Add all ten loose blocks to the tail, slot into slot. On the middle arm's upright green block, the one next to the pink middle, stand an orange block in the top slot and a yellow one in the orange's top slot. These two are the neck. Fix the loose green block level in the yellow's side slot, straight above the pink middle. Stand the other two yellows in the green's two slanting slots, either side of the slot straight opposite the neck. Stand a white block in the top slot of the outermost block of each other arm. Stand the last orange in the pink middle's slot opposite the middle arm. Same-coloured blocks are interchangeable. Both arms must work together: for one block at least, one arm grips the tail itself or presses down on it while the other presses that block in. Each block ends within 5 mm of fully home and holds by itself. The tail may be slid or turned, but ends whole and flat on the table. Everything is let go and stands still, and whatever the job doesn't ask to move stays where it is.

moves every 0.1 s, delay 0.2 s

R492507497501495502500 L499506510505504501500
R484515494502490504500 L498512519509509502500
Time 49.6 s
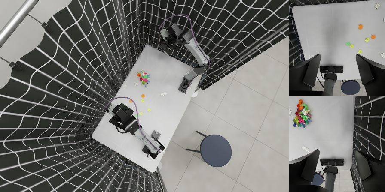C578 R543774399461589523553501585087 L462771270457586528553500585087

R473527487502482507500 L500522530515515504500
R465529480504476511500 L501523538521521507500
R456536474504469516460 L502528547527527511460
R449542470505465518460 L501531555531531513460
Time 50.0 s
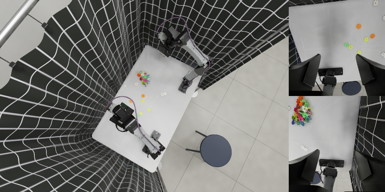C578 R539785395460590516543503590087 L463782274462585536560494580087

R444546469505462520460 L500533560533534516473
R440546468505461521467 L498531563534535518500
R440545469505461523474 L497527563535536522500
R440545468505461524490 L497523563537536524500
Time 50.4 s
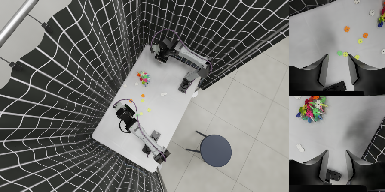C578 R528805384450587499510507599025 L467803286473574562580481557045

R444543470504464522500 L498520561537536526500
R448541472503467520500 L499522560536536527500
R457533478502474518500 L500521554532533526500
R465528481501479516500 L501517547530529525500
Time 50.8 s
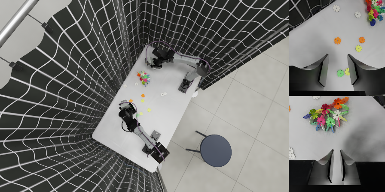C578 R516824374442579481475505597015 L469823300489553584595480525045

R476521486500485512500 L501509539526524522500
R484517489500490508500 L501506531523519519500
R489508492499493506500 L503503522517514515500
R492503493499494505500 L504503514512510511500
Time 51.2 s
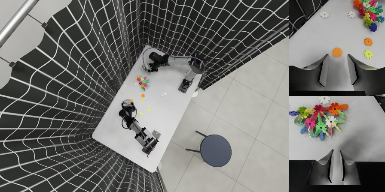C578 R510834370440575473462503592015 L469837309502537593599489502045

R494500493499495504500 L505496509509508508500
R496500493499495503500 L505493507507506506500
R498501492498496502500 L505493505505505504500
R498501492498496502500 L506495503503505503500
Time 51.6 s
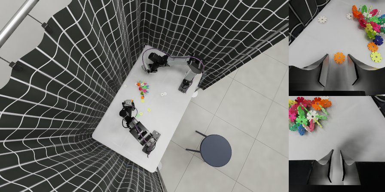C578 R509834371438574473460501592015 L469839312504530595600496497045

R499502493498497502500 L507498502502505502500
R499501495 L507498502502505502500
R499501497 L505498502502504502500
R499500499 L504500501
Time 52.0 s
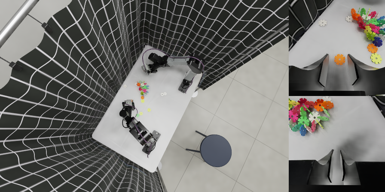C578 R508835369438572470458502591015 L469838313506529596600498495045

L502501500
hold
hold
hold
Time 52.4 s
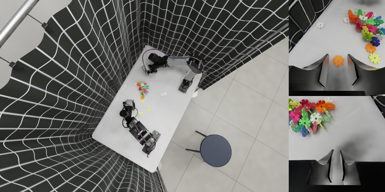C578 R508835368437571469457501590015 L470838313508527596600499492045

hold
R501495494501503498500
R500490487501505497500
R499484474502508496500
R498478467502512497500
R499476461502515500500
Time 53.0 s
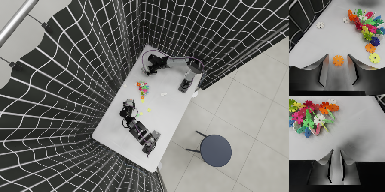C578 R507835363439573468456502590015 L470838313508527596600499492045

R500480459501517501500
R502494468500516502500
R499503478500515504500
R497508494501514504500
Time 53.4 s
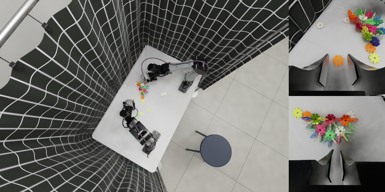C578 R508831345439574471459502591015 L470838313508527596600499492045

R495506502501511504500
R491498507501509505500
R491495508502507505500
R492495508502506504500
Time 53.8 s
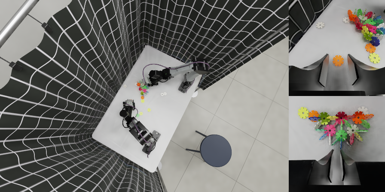C578 R510835341438574474465503594015 L470838313508527596600499492045

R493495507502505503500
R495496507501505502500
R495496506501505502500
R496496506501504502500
